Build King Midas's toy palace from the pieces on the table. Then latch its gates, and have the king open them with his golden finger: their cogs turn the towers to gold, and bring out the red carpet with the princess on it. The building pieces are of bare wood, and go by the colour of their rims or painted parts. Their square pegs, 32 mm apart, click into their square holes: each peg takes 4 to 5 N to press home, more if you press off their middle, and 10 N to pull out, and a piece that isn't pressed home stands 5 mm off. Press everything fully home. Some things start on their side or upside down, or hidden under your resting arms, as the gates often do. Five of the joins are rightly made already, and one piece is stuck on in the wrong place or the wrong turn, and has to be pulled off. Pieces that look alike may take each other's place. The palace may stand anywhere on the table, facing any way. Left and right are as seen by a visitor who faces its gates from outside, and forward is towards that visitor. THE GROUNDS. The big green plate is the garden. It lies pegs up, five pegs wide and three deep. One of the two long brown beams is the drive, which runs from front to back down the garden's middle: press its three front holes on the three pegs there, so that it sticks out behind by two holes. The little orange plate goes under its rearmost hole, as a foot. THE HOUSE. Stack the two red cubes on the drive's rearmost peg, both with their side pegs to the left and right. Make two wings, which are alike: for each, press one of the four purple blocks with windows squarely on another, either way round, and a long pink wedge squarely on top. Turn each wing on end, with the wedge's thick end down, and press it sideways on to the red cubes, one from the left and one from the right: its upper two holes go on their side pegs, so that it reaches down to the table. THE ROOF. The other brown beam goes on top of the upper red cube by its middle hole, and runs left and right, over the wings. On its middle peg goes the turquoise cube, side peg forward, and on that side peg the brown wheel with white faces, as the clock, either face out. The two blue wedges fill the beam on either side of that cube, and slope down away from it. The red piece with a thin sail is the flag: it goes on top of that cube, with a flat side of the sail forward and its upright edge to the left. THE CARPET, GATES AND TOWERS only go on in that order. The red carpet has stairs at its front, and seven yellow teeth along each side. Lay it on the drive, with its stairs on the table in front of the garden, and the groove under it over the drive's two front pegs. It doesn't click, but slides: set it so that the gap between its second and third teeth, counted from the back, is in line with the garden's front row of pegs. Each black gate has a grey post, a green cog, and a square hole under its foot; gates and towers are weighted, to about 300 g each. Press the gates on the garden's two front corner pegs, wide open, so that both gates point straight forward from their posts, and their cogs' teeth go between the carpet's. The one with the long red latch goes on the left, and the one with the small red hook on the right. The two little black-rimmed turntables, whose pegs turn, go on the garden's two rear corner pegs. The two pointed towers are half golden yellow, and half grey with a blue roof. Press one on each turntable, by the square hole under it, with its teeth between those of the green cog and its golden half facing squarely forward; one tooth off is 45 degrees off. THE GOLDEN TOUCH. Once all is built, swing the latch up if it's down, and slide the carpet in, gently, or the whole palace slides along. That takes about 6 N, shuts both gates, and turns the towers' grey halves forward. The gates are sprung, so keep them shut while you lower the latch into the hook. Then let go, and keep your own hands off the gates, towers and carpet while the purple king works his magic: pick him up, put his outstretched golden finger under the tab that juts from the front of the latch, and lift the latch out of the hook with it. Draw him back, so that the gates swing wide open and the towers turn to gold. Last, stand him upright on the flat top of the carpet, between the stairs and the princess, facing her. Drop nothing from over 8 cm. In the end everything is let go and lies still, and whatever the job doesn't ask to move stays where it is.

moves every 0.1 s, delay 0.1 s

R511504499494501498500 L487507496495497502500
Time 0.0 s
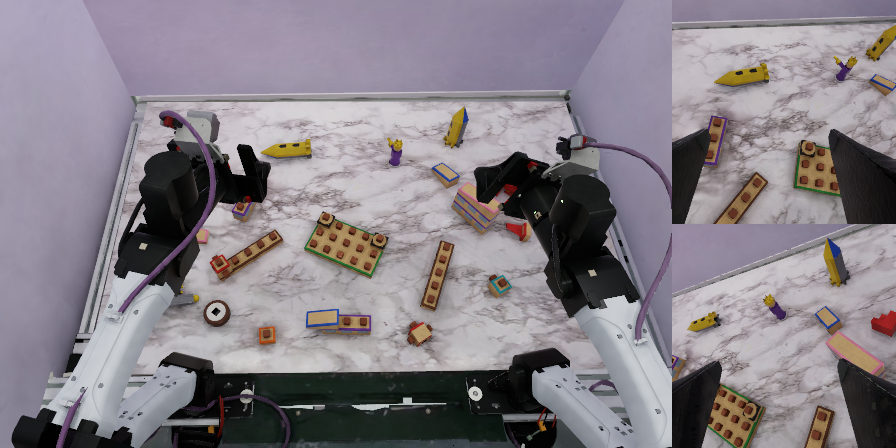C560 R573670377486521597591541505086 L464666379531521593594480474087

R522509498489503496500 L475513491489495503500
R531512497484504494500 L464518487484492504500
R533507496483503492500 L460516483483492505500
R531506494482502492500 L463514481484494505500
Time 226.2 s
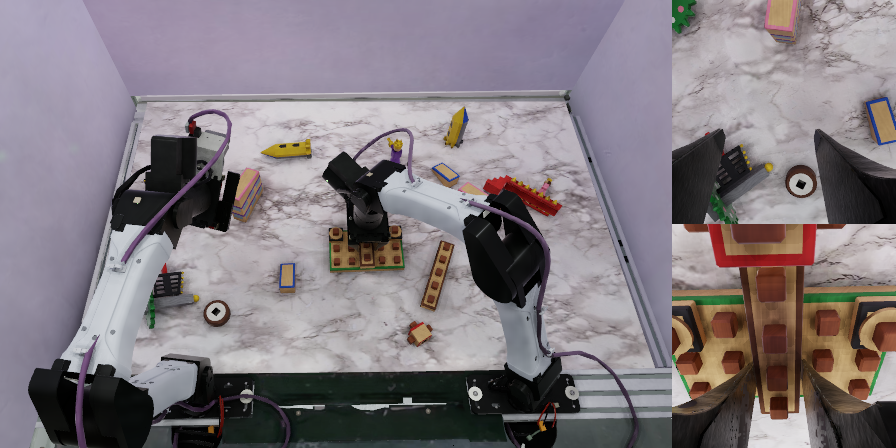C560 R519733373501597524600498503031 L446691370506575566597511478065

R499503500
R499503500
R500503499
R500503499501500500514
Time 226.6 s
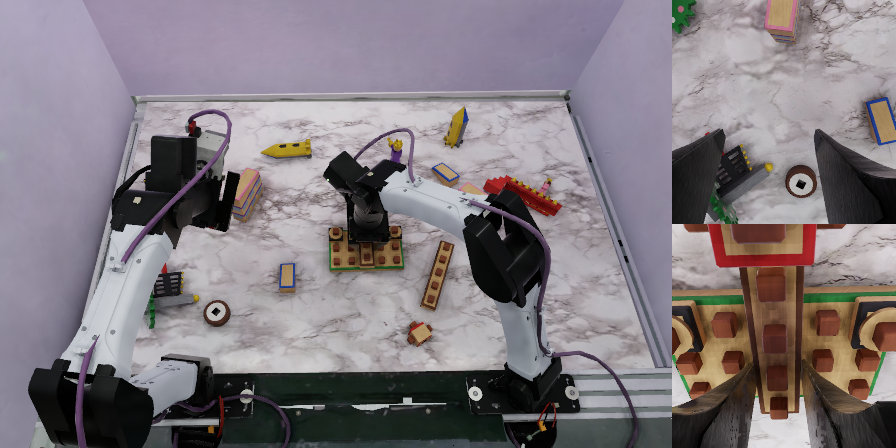C560 R519734373500597523600499503031 L446691370506575566597511478065

R500502499500500500506
R500502499500500500506
hold
hold
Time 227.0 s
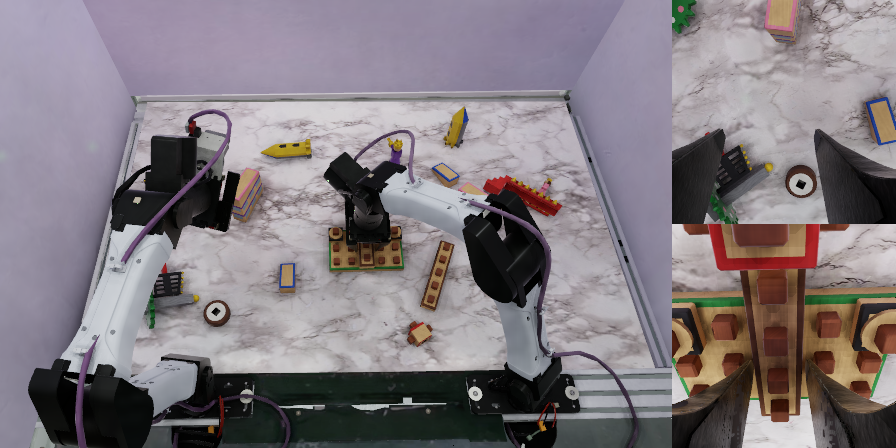C560 R519734373500597524600500503038 L446691370506575566597511478065

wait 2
R500494499
R500488500
R499481500
R499473501
R499459497500499500500
R502450492499498499500
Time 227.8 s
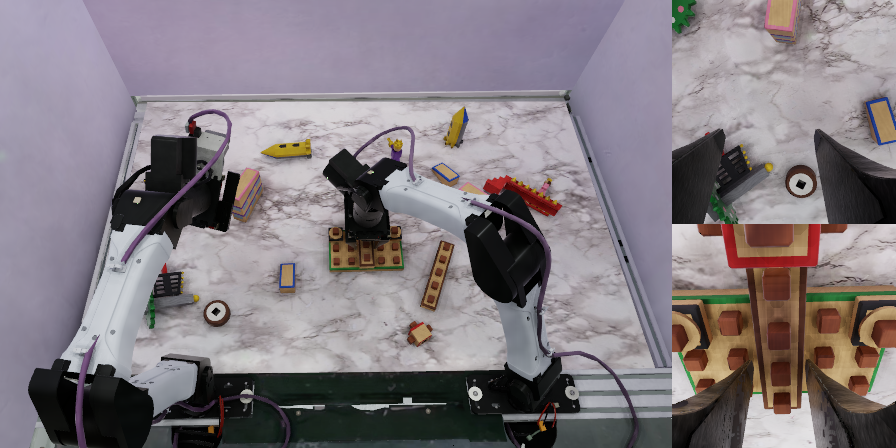C560 R518731374499597524600500503038 L446691370506575566597511478065

R509451478497493498540
R514453465495489498540
R518458455494486497537
R514469460494487497510
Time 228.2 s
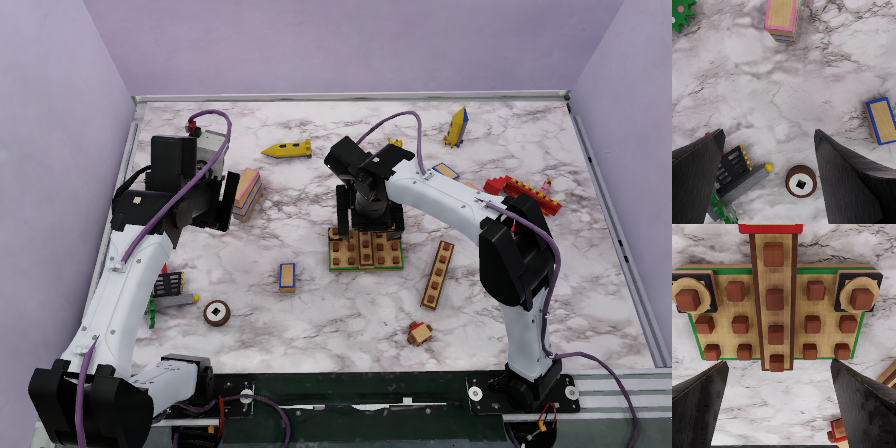C560 R520721371499597523600500506077 L446691370506575566597511478065

R517482455492486496506
R520490452491484495500
R524493447490483495500
R517489457493485497500
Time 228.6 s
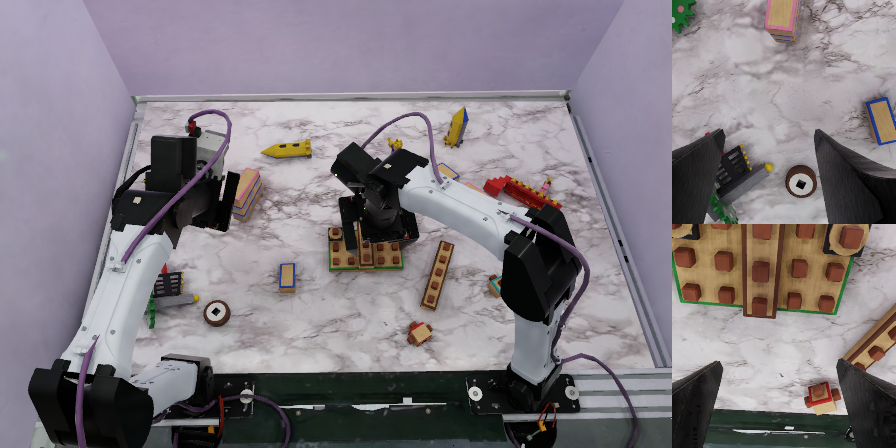C560 R524716360499598518598498517085 L446691370506575566597511478065

R517488459494485498500
R520491458493484498500
R525495451492482496500
R520494460493485497500
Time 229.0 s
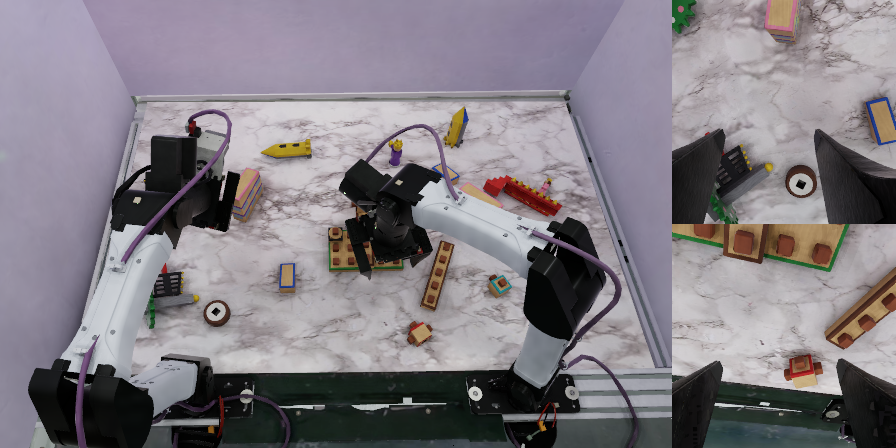C560 R529715350499599513595498530085 L446691370506575566597511478065

R520497461493485498500
R523501461492484498500
R528506455491482497500
R519502464493485498500
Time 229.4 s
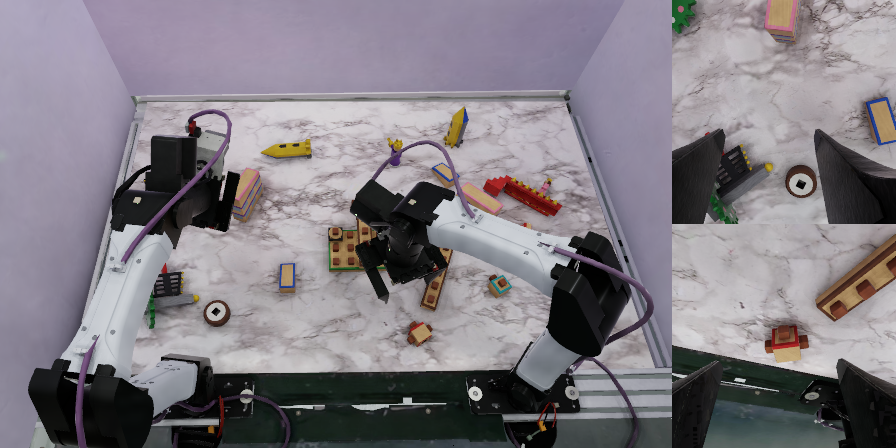C560 R536715339500600507591497542085 L446691370506575566597511478065

R515506470494487499500
R513511476495489499500
R515517475495489499500
R510511481496491500500
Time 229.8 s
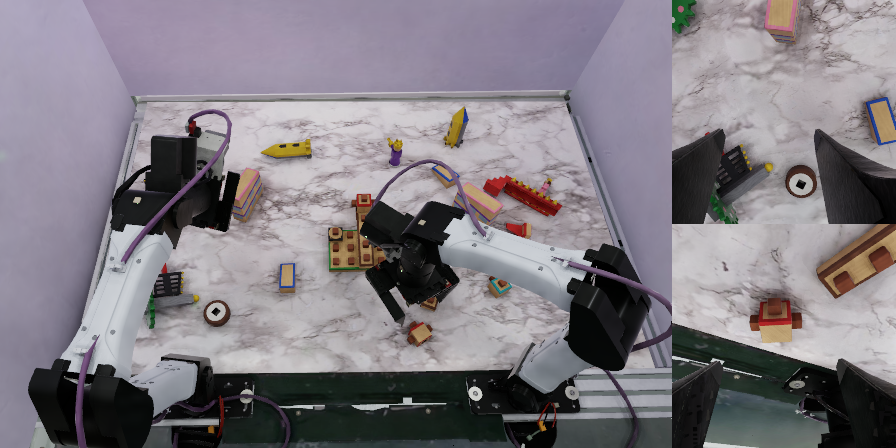C560 R542719331502600502586498551085 L446691370506575566597511478065

R503509488498493502500
R499508494499495502500
R499511494499495501500
R499510494498496501500
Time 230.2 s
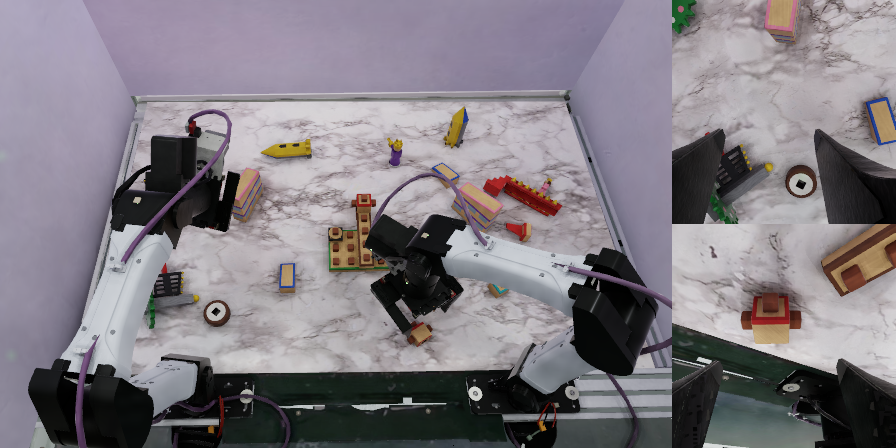C560 R544723328501600500584499555085 L446691370506575566597511478065

R499507494498496501500
R499506494498497501500
R500507494498497500500
R501508494498497500500
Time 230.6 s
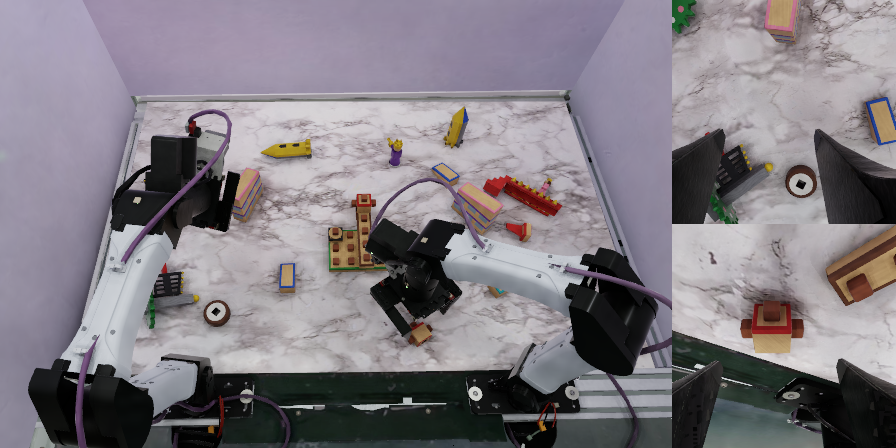C560 R544726328500600500583500555085 L446691370506575566597511478065

R501508494498497499500
R500505495498497499500
R500503495498497499500
R500502495498497499500
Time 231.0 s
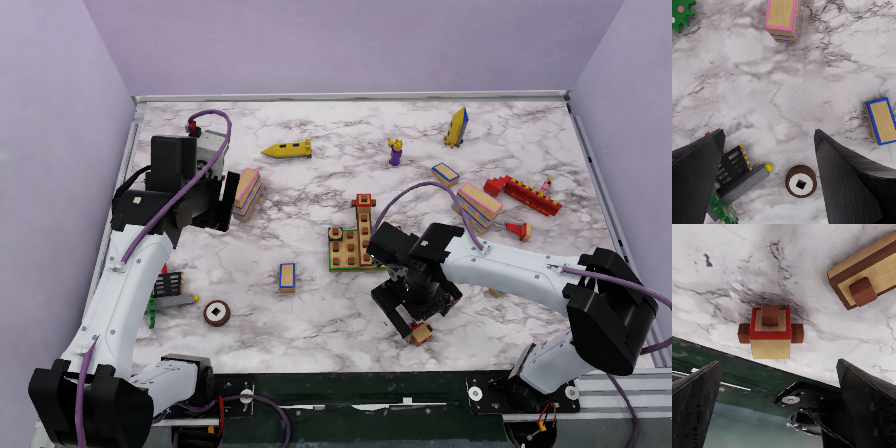C560 R544727327500600500583500555085 L446691370506575566597511478065

R501502494498497499500
R502502494498497498500
R502501493497497498500
R502501494497497498500
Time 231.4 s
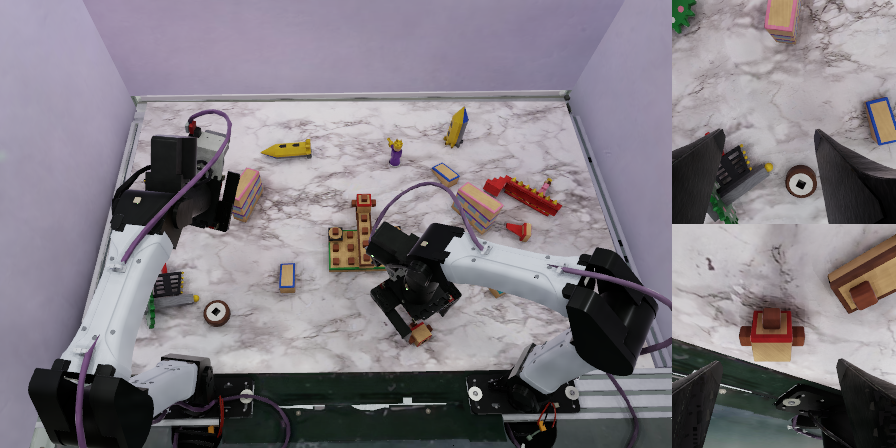C560 R544728327500600501583500556085 L446691370506575566597511478065

R502501494498497498500
R502501494498497498500
R502501494498497498500
R502501494497497498500
R502501494497497498500
R502501494497497498500
R502501494497497498500
R502501494498497498500
R501501494498498498500
R501500495
R501500496
